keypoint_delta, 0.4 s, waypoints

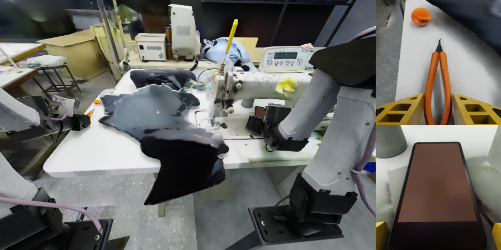R 359 416 470, 36 45 82, 92 -1 -40, 93. L -464 406 481, 6 50 87, 100 0 -7, 24. Camera 428, 1 67 74, 100 -2 0

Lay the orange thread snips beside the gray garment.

R504504508498498499492497509 L504506495523504496479505499
